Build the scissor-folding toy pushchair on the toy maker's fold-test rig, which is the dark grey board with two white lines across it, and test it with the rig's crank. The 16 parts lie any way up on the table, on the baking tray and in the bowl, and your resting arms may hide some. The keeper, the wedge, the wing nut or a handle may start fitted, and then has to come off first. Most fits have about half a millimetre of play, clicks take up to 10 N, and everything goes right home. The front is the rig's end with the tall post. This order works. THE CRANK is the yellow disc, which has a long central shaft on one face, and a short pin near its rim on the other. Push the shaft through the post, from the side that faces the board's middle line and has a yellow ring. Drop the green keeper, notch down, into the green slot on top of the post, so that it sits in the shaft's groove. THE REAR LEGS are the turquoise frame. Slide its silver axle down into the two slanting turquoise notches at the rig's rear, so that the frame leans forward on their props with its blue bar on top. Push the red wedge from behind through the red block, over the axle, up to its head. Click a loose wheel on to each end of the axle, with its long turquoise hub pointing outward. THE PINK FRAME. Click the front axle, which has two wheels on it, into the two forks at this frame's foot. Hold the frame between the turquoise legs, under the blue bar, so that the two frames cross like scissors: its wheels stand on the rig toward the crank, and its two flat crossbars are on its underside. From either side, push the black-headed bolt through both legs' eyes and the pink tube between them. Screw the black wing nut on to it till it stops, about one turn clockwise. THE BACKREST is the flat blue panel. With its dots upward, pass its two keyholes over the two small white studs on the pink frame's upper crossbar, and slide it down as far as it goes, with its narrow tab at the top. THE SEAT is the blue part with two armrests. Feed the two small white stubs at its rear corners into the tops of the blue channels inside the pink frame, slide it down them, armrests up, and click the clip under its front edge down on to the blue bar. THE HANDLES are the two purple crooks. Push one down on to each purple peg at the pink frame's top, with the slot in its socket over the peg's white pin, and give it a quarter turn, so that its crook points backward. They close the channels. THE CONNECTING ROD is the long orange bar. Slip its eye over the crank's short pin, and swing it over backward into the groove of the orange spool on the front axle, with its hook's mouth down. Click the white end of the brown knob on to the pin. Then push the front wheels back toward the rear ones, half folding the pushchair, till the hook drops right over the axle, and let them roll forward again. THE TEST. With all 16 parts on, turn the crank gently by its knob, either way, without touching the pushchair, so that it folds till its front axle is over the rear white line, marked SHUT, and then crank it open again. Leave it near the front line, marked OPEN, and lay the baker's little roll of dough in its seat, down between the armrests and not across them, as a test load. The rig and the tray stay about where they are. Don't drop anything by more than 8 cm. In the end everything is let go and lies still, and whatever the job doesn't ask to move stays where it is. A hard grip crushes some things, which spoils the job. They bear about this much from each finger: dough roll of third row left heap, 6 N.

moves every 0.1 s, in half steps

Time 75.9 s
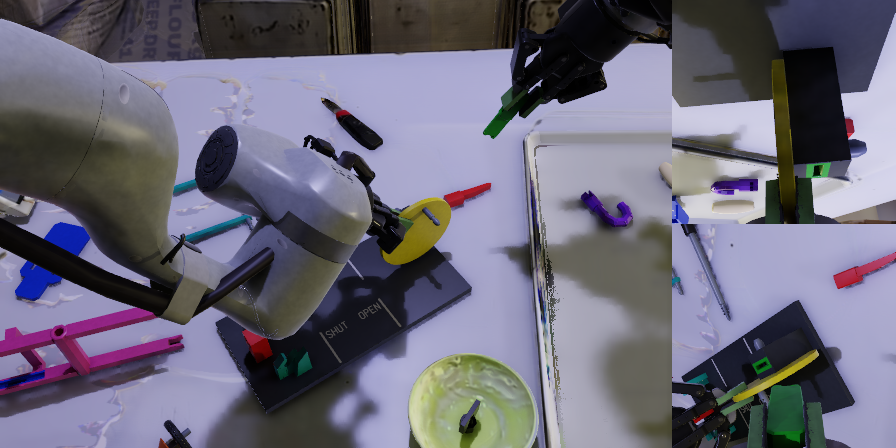C550 R545650418444583506583556499020e582559300 L509682397551578535448496585008e424562314

L500500500500500500514e502498498
L500500500500500500514
L500500500500500500514
L500500498500500500505
L503502494
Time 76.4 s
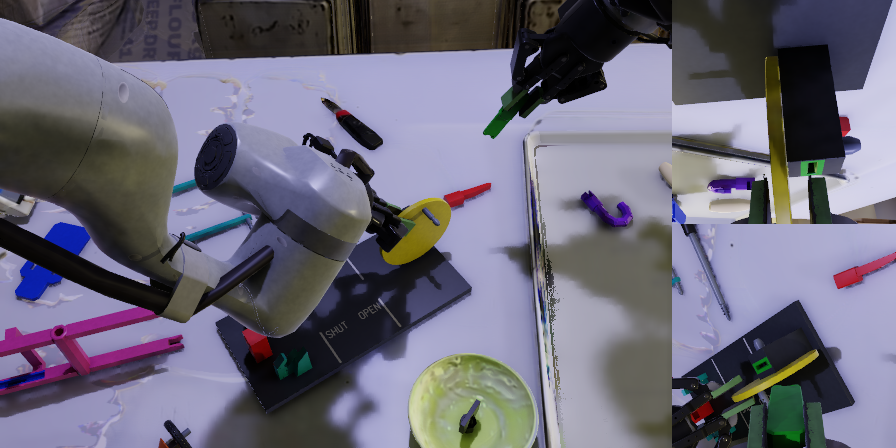C550 R545650418444583506583556499020e582559300 L508681398551578536448495585022e424562314

L503502494
L503502494
L503500494
L504500496
hold
